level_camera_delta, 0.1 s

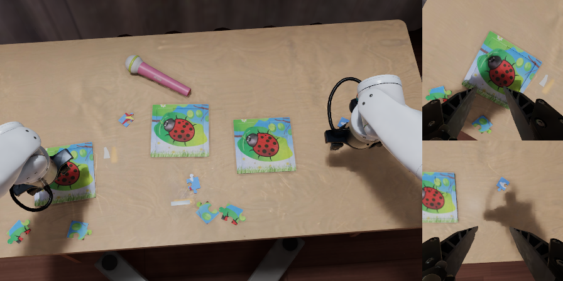R 319 988 381, 6 100 7, 100 -7 5, 57. L -368 1038 312, -7 99 8, 78 0 63, 49. Camera 1091, 0 93 37, 100 0 0

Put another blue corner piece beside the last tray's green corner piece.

R500500500500500500501 L525500463502473501501
